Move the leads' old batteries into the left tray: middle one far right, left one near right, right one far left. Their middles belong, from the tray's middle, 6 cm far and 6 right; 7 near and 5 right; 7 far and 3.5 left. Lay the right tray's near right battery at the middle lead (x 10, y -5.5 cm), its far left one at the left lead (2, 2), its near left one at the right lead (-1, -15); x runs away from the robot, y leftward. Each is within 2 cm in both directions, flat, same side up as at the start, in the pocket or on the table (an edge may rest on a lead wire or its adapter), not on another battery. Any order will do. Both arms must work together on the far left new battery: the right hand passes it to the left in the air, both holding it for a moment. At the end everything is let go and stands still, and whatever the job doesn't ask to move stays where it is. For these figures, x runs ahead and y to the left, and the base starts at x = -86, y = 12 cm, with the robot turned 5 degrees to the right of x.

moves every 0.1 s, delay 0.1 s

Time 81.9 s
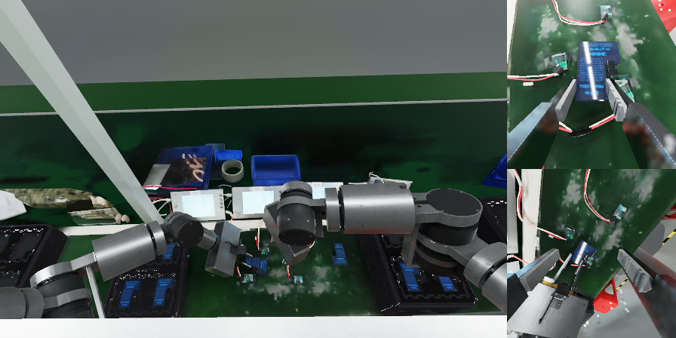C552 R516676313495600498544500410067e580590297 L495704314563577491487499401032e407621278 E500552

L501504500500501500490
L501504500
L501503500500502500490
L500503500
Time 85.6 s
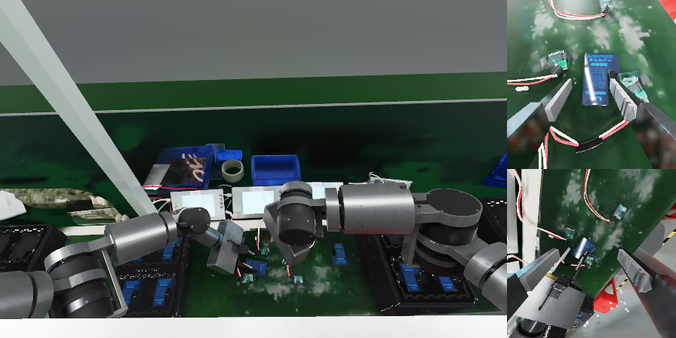C552 R516676313495600498544500410067e580591297 L496706315564576487481500402043e414614284 E500552

L498489499
L498488499
L499487500
L499488500
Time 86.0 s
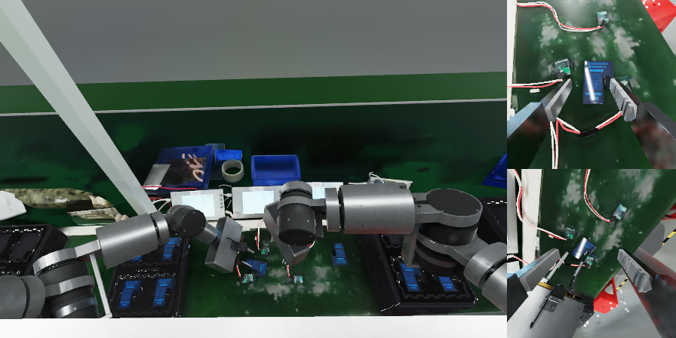C552 R516676313495600498544500410067e580591297 L496701315563576487481500402043e408617283 E500552

L499488500
L499488500e496506493
L499488500e497507492
L500493499
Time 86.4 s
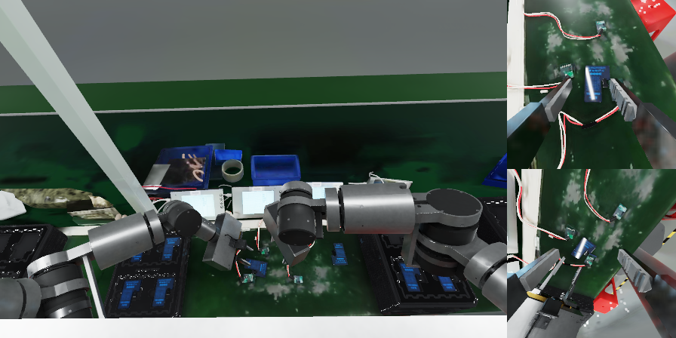C552 R516676313495600498544500410067e580591297 L496695315563577487480500402043e405618282 E500552

hold
hold
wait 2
R503502500500499500500e502501500
R511503499499497500500e510504501
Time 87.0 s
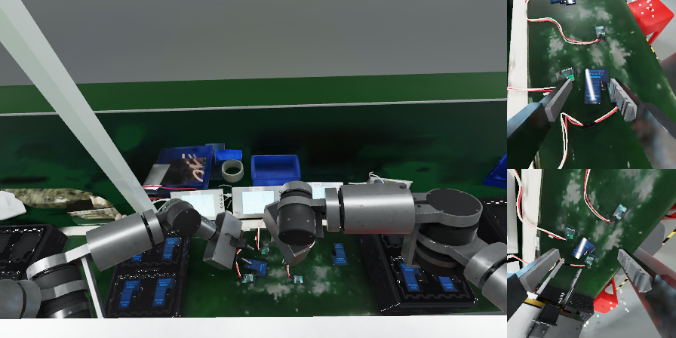C552 R516676313495600497544500410067e581591297 L496693315563576487480500402043e405619281 E500552

R522505499497494500500e521507502
R533506499496491501500e532510502
R542506498496489502500e542512500
R550505497496487502500e550513497
